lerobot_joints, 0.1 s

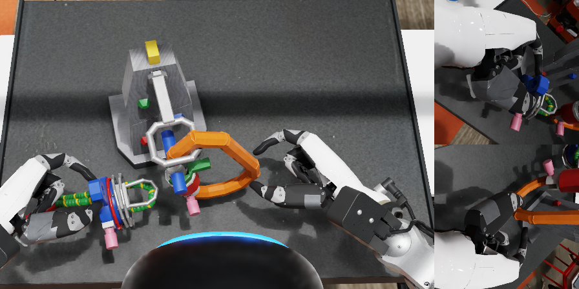R joints -24 -58 53 6 31 -18 -9, 313 -63 114, 13 93 -34, 99 -12 4, 38, tips 5 73 184, -5 128 180, -14 82 116, -32 84 115, -51 89 116. L joints 17 92 -21 -18 -44 -22 11, 261 139 162, 22 -90 -38, -97 -24 1, 25, tips -3 -77 183, -12 -121 179, -21 -81 116, -38 -83 114, -56 -87 113. Camera 2 17 861, 42 -3 -91, -1 -100 3
{"right_j1.pos": -23.8, "right_j2.pos": -58.0, "right_j3.pos": 53.0, "right_j4.pos": 5.7, "right_j5.pos": 30.8, "right_j6.pos": -17.8, "right_j7.pos": -9.3, "right_grip.pos": 39, "right_thumb_x.pos": 5.1, "right_thumb_y.pos": 73.0, "right_thumb_z.pos": 183.9, "right_index_x.pos": -5.2, "right_index_y.pos": 128.4, "right_index_z.pos": 180.4, "right_middle_x.pos": -14.5, "right_middle_y.pos": 81.6, "right_middle_z.pos": 116.0, "right_ring_x.pos": -32.0, "right_ring_y.pos": 83.7, "right_ring_z.pos": 115.0, "right_little_x.pos": -50.6, "right_little_y.pos": 88.6, "right_little_z.pos": 116.1, "left_j1.pos": 16.7, "left_j2.pos": 91.6, "left_j3.pos": -21.2, "left_j4.pos": -18.2, "left_j5.pos": -43.8, "left_j6.pos": -21.6, "left_j7.pos": 10.5, "left_grip.pos": 26, "left_thumb_x.pos": -2.9, "left_thumb_y.pos": -77.3, "left_thumb_z.pos": 182.7, "left_index_x.pos": -12.3, "left_index_y.pos": -120.6, "left_index_z.pos": 178.5, "left_middle_x.pos": -20.9, "left_middle_y.pos": -81.1, "left_middle_z.pos": 115.9, "left_ring_x.pos": -37.7, "left_ring_y.pos": -82.6, "left_ring_z.pos": 113.7, "left_little_x.pos": -55.7, "left_little_y.pos": -87.2, "left_little_z.pos": 112.7}

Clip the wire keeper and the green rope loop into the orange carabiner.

{"right_j1.pos": -24.0, "right_j2.pos": -57.6, "right_j3.pos": 53.4, "right_j4.pos": 5.4, "right_j5.pos": 30.0, "right_j6.pos": -17.8, "right_j7.pos": -9.2, "right_grip.pos": 36, "right_thumb_x.pos": 5.1, "right_thumb_y.pos": 73.1, "right_thumb_z.pos": 183.9, "right_index_x.pos": -5.2, "right_index_y.pos": 128.5, "right_index_z.pos": 180.4, "right_middle_x.pos": -14.4, "right_middle_y.pos": 81.7, "right_middle_z.pos": 115.7, "right_ring_x.pos": -32.0, "right_ring_y.pos": 83.7, "right_ring_z.pos": 114.9, "right_little_x.pos": -50.6, "right_little_y.pos": 88.6, "right_little_z.pos": 116.1, "left_j1.pos": 16.7, "left_j2.pos": 91.6, "left_j3.pos": -21.2, "left_j4.pos": -18.2, "left_j5.pos": -43.8, "left_j6.pos": -21.6, "left_j7.pos": 10.5, "left_grip.pos": 0, "left_thumb_x.pos": -2.9, "left_thumb_y.pos": -77.0, "left_thumb_z.pos": 182.8, "left_index_x.pos": -12.3, "left_index_y.pos": -120.4, "left_index_z.pos": 178.5, "left_middle_x.pos": -20.9, "left_middle_y.pos": -81.1, "left_middle_z.pos": 115.9, "left_ring_x.pos": -37.7, "left_ring_y.pos": -82.6, "left_ring_z.pos": 113.7, "left_little_x.pos": -55.7, "left_little_y.pos": -87.2, "left_little_z.pos": 112.7}
